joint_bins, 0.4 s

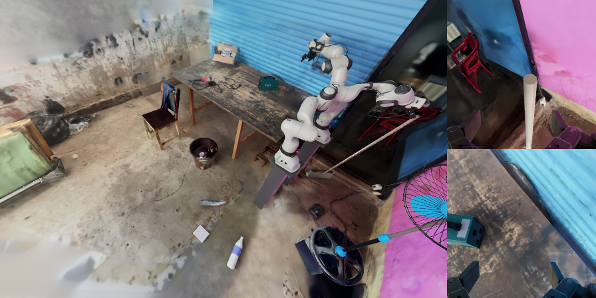R joints -16 25 -30 -78 24 127 -24, 629 -769 420, 42 -23 -88, -47 -88 1, 88. L joints 112 -69 84 -80 101 128 -22, -439 -483 466, -43 -71 -56, -74 63 -23, 88. Camera -281 1294 1109, 47 -46 -75, -64 -77 8

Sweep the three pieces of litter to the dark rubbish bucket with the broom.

128 128 128 128 128 128 128 255 127 124 124 128 132 125 129 254
